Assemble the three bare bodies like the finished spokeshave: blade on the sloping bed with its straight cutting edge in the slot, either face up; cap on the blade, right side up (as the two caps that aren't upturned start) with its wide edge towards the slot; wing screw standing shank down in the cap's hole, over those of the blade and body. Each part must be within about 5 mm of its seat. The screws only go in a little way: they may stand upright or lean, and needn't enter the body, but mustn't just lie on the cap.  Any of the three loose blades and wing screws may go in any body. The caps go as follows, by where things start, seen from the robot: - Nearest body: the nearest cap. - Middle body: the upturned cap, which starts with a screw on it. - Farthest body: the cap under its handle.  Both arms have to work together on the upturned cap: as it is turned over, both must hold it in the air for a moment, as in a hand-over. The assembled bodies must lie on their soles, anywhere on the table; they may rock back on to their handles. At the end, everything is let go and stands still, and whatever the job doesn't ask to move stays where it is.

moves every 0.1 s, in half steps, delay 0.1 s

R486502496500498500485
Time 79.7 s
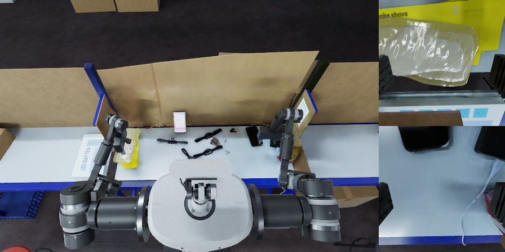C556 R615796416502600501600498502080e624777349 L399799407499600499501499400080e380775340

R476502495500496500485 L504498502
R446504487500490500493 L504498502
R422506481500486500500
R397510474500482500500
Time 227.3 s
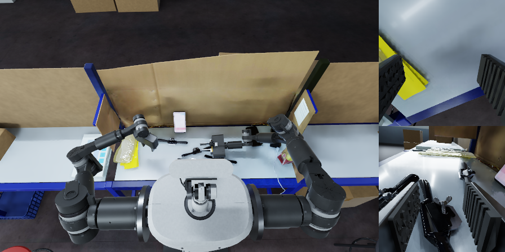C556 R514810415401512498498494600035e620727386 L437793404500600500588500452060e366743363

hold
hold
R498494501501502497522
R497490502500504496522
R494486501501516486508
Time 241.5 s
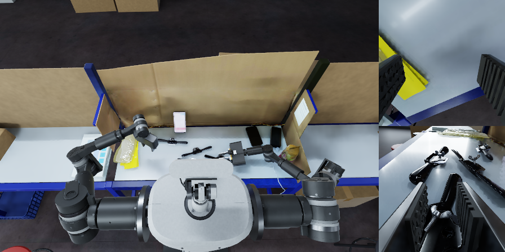C556 R543814401404526494492494600023e660765339 L437793404500600500588500452060e366743363

R500504500
R498504501
hold
R498502501
R498504501
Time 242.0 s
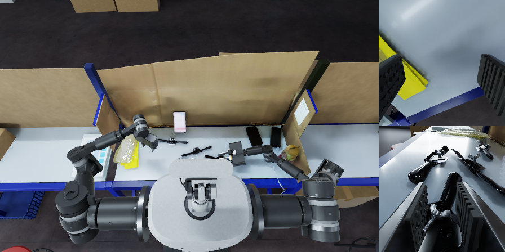C556 R543814401404526494492494600023e660766339 L437793404500600500588500452060e366743363

R498504501
R500504500
R501504502
hold
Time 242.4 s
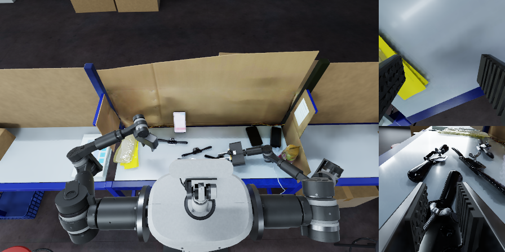C556 R543815401404527494492494600023e659766339 L437793404500600500588500452060e366743363

R500502500
R500504500
R501504502
R499504503
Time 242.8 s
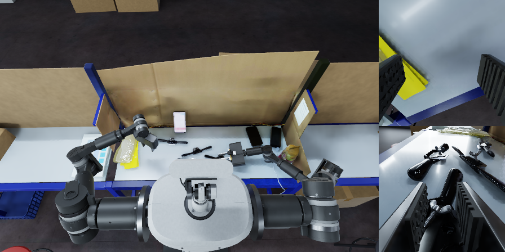C556 R543816401404527494492494600023e659766339 L437793404500600500588500452060e366743363

hold
R500502500
R501504502
hold
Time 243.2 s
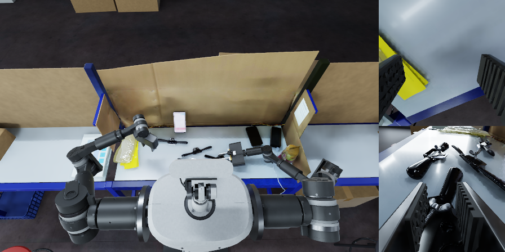C556 R543817401404527494492494600023e658767340 L437793404500600500588500452060e366743363

R500500500
R500498500
hold
R500498500
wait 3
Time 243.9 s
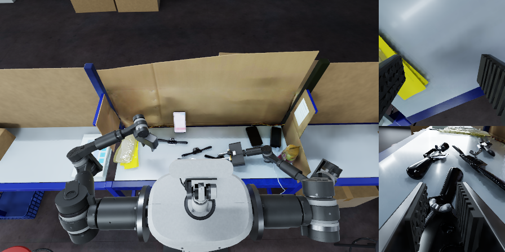C556 R543817401404526494492494599023e658767340 L437793404500600500588500452060e366743363

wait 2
R500498500500500500514
R501498502500500500512
R501498502
R499496503
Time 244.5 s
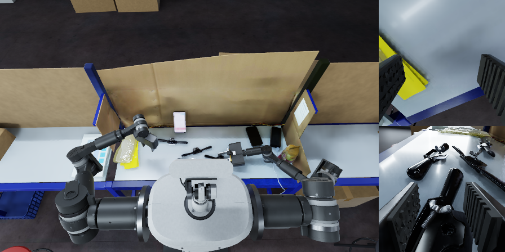C556 R543816401404526494492494599035e658767340 L437793404500600500588500452060e366743363

R505494501
R510492501
R522486501
R532478502
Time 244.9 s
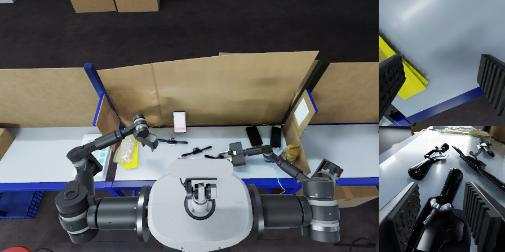C556 R544815401404526494492494599035e660766339 L437793404500600500588500452060e366743363

R534474503
R532472502
R519482501
R508494502
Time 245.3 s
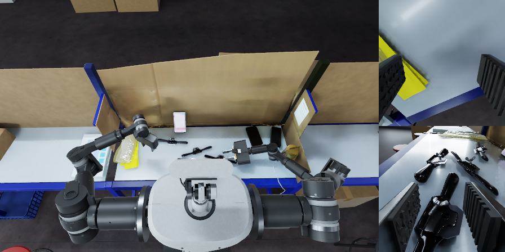C556 R550810401404527494492494599035e665763339 L437793404500600500588500452060e366743363

hold
hold
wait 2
R493498500502502496515
R487496498502504492515
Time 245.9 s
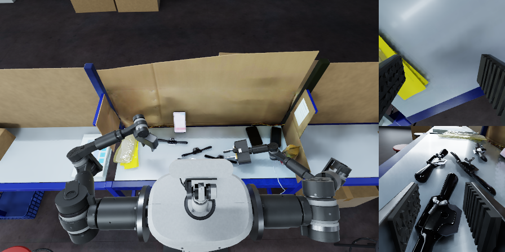C556 R550809401404527494492494600040e666761339 L437793404500600500588500452060e366743363

R481494495501506481506
R476492495500510472500
R482490497496512461500
R490492499490514450500
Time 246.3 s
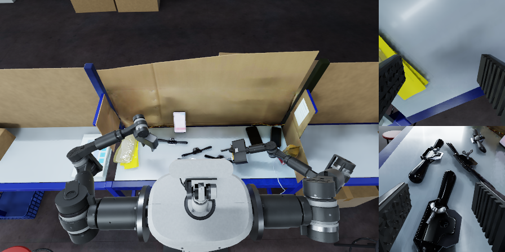C556 R546809401410543500499497600050e669755343 L437793404500600500588500452060e366743363

R493488504490514443500
R492488509491514441500e469400606
R485488511494514439500e435420607
R477490509494516439500
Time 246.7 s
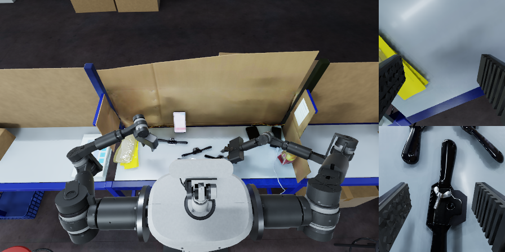C556 R546811401437577503513507599050e667736361 L437793404500600500588500452060e366743363

R471490505494514441500
R470494504494514441500
R471498503492512447500
R473498502493510453500e361490548
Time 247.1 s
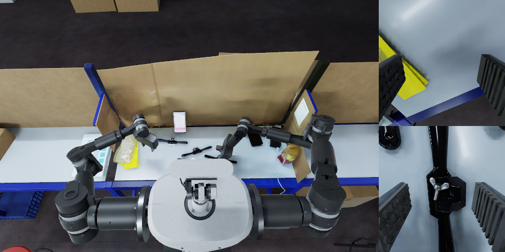C556 R544811401478597502529504596050e644726380 L437793404500600500588500452060e366743363

R479500500496508465500e399502526
R479500496498504480500
R489502497498502492500
R496500500
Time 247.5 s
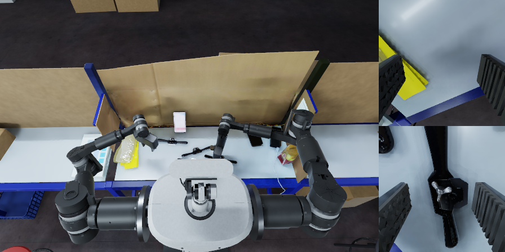C556 R541812401500600500535500594050e625725386 L437793404500600500588500452060e366743363

hold
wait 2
R500502500503518501495
R501502502505538504495
R504502502509566508495
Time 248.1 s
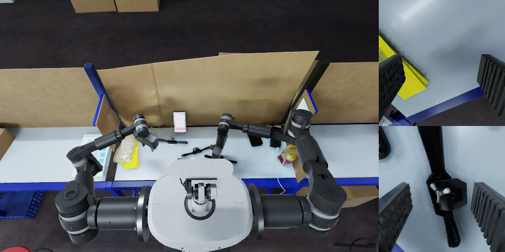C556 R541812402500600501544499590048e625726386 L437793404500600500588500452060e366743363

R507504505512588509495
R509506504512594509495e523550475
R508506502510594510495e516560472
R503516498508574509495
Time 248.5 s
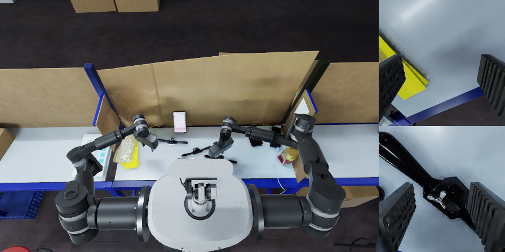C556 R543812404497599512590497543042e629731383 L437793404500600500588500452060e366743363

R504520500507554508495
R502520499505526504495
R501520497500504500495
R500510500500500500495
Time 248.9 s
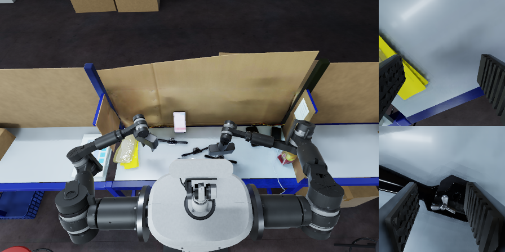C556 R544815404498598517599500512036e630738380 L437793404500600500588500452060e366743363

R500504500500500500495
R500500500500500500495
R499500498500500500495
R500502500500500500495
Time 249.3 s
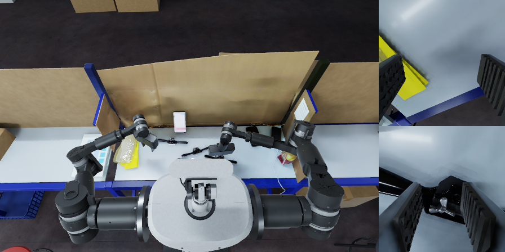C556 R544816404498598517599500512031e630739379 L437793404500600500588500452060e366743363

hold
hold
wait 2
R502504499500502500495
R503510501500502500495
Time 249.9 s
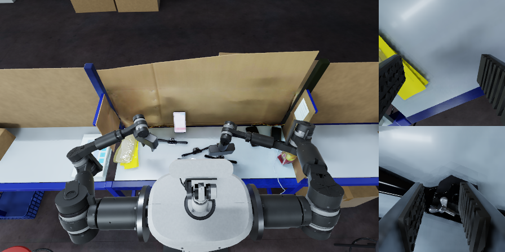C556 R544816404498598517599500512025e630739379 L437793404500600500588500452060e366743363

R503514501500500500495
R504516500500500500495
R503512501
R501508502
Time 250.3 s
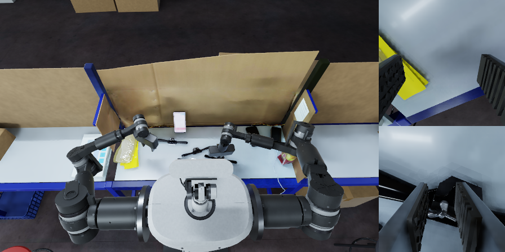C556 R544819404498598517599500511021e630740379 L437793404500600500588500452060e366743363

R500504500
hold
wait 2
R500500500500500500495
R500500500500500500495
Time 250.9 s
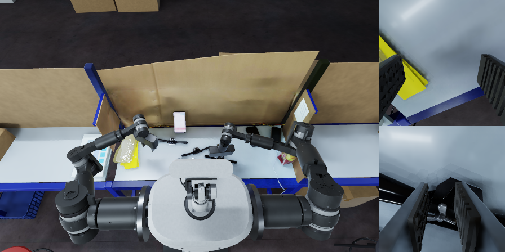C556 R544820404498598517599500511019e630740378 L437793404500600500588500452060e366743363

R500500500500500500495
R500500500500500500495
R500500500500500500495
R500500500500500500495
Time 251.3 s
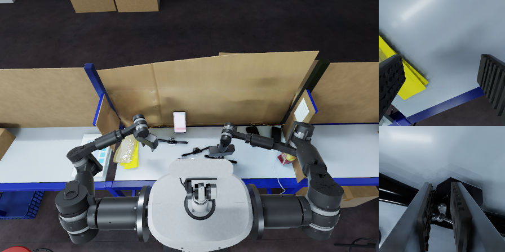C556 R544820404498598517599500511014e630740378 L437793404500600500588500452060e366743363

R500500500500500500495
R500500500500500500495
R500500500500500500495
R500500500500500500495
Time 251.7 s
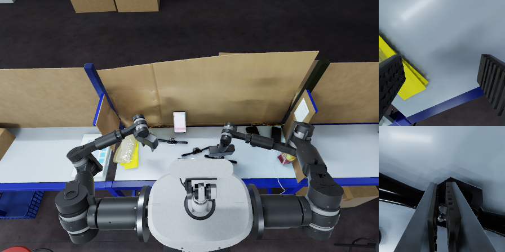C556 R544820404498598517599500511006e630740378 L437793404500600500588500452060e366743363

R500500500500500500495
R500500500500500500496
R500500500500500500507
hold
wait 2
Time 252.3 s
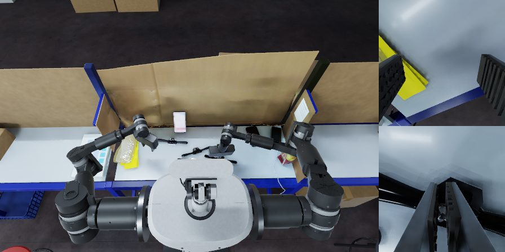C556 R544820404498598517599500511006e630740378 L437793404500600500588500452060e366743363

R498496501
R497494499
R499486505
R499480510498498501500
R503484526493496500500
